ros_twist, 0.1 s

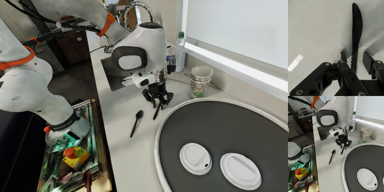R 431 -150 12, 0 1 -100, 70 -71 -1, 34. Camera 276 -495 435, 20 71 -67, 91 -39 -15

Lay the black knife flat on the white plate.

twist: {linear: {x: 0.000, y: 0.000, z: 0.000}, angular: {x: 0.00, y: 0.00, z: 0.00}}
gripper: {position: 0.000}
